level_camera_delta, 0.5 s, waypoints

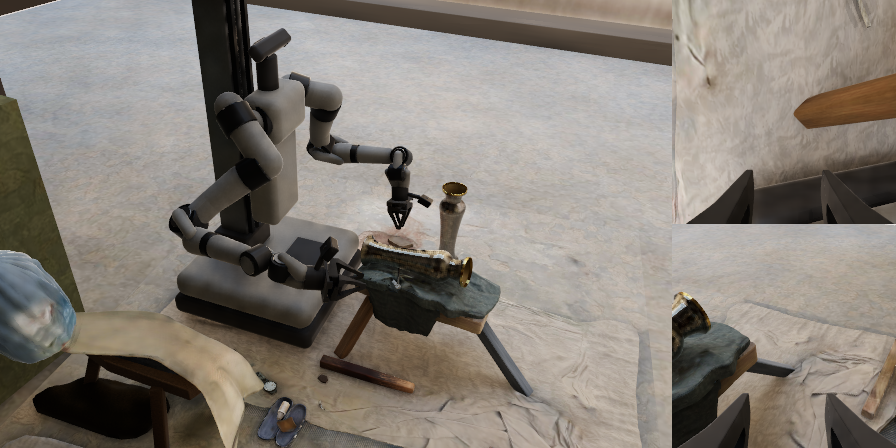R 57 900 1078, 98 18 11, 11 3 -99, 34. L 217 1136 1656, 3 95 -31, -40 -27 -88, 31. Base. Camera 1372, 0 56 83, 100 0 0

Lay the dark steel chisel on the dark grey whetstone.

R499500498501501500501 L500473477499493505501 B500500500
